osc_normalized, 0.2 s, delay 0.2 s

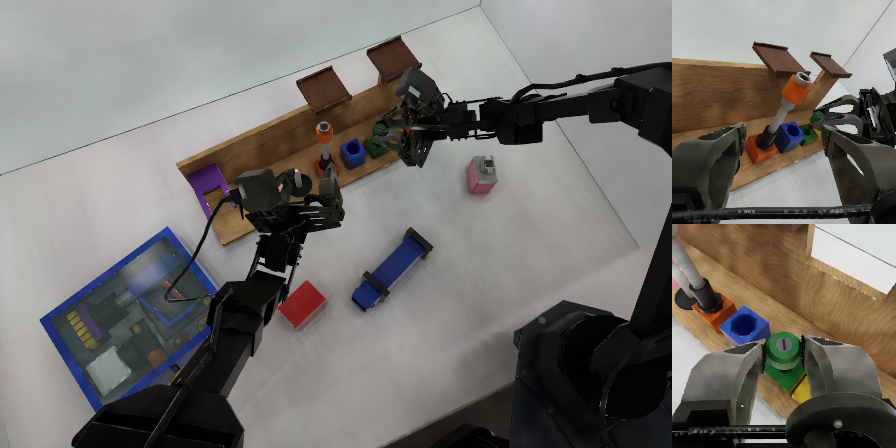R 496 -277 74, 63 49 -60, 60 -80 -2, 27. L 453 -109 146, 68 -68 -27, -55 -72 42, 67. Camera 153 15 763, 31 -17 -94, -51 -86 -1

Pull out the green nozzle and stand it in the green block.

[0.000, 0.000, 0.000, 0.000, 0.000, 0.000, 1.00, -0.043, 0.037, -0.005, -0.023, 0.121, 0.049, -0.99]
